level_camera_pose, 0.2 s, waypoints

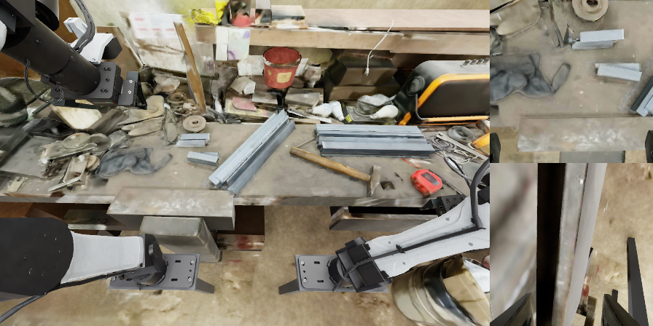R 534 555 202, -2 95 31, 9 31 -95, 46. L -265 257 337, 1 89 45, 100 0 -3, 98. Camera 561, 0 81 58, 100 0 0
R634639300498595531509531405046 L434564334501589545600500497098

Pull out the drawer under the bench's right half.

R638646303500594535498535406046
